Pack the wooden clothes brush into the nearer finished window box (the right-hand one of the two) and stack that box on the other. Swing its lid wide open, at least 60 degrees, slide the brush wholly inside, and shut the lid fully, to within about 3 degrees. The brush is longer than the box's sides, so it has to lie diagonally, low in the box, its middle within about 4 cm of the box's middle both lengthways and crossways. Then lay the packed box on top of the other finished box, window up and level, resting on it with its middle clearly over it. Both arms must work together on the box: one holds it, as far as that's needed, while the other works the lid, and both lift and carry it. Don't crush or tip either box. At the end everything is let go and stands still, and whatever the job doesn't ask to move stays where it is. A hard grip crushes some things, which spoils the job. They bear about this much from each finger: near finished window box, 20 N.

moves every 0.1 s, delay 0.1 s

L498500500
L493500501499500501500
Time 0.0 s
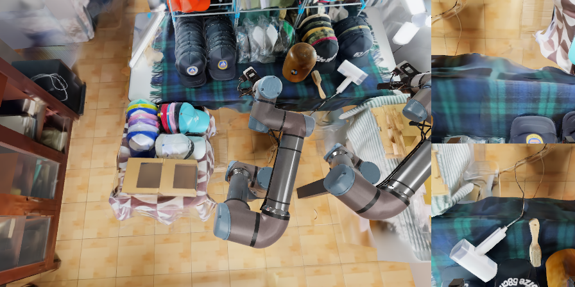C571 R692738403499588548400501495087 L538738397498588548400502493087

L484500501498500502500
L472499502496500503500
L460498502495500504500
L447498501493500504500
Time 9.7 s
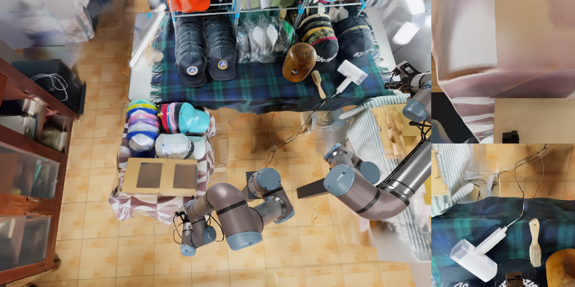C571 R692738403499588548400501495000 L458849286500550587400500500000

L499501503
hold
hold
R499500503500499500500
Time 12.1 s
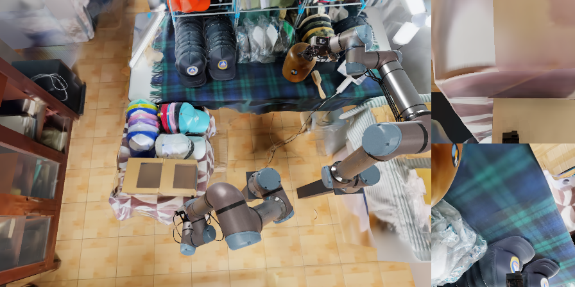C571 R597756460438574525457495410000 L458850287500550587400500500000

R372550480502474506500
R404538482501481505500
R374555461501475506500
R402544466501480505500
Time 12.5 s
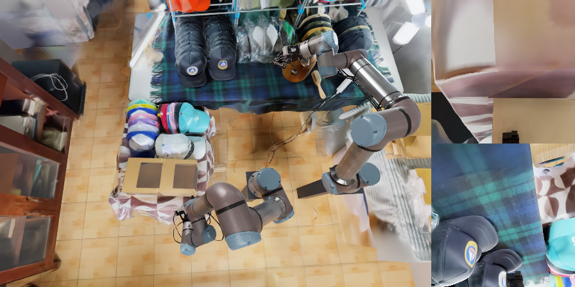C571 R565769456430570511479495402000 L458850287500550587400500500000

R357568436501471508500
R387556446501476506500
R414543456501482505500
R390561428501476506500
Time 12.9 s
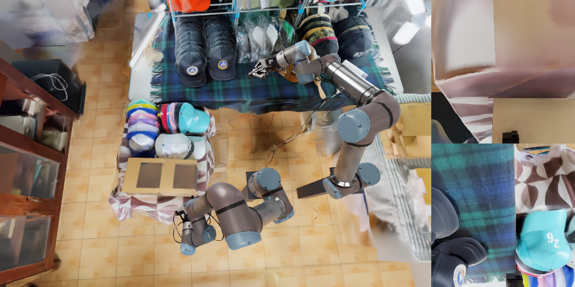C571 R537782445425567497499495400000 L458850287500550587400500500000

R415548442501481505500
R382573403500473507500
R408558420500479506500
R431545437500484505500
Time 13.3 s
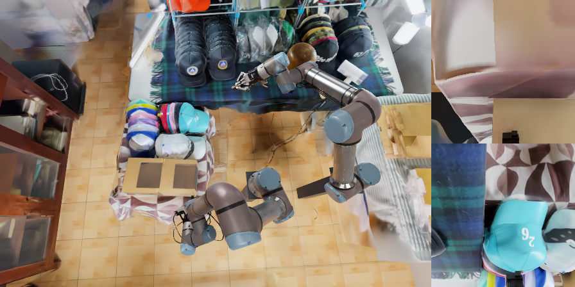C571 R513795430424563484517496402000 L458850287500550587400500500000

R417561409499479506500
R437548428499484505500
R417569389499477507500
R436555411499482505500
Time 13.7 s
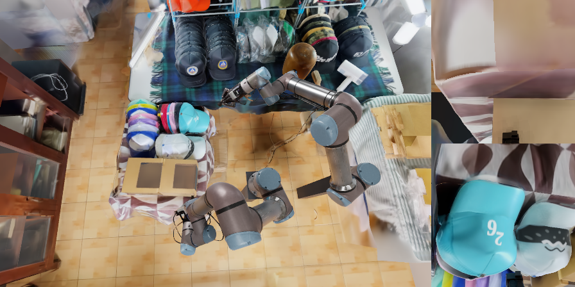C571 R495808411425560472532496405000 L458850287500550587400500500000

R428570381499477506500
R448554407499482505500
R445565386499479506500
R461549413499484505500
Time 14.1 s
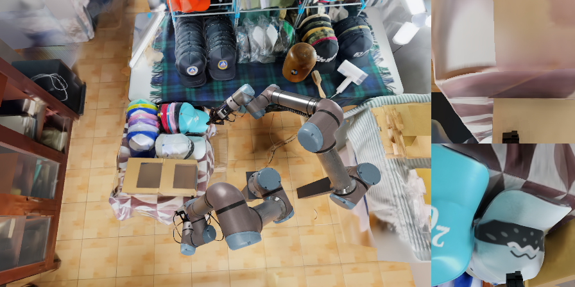C571 R478823387428556459548497412000 L458850287500550587400500500000

R461556398499483505500
R465557394498483505500
R470555397498483505500
R478545415499486504500
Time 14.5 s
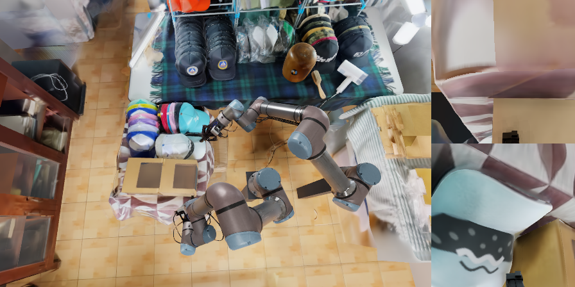C571 R468836363432552448560499420000 L458850287500550587400500500000

R486531441499490503500
R492519465500494501500
R496510481
R498505491
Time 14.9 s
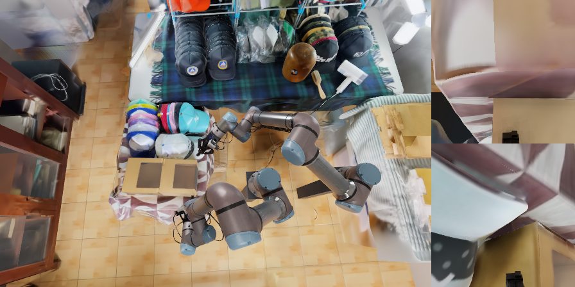C571 R464844347436550442567500426000 L458850287500550587400500500000

R499503495
R500503498
R500502499
hold
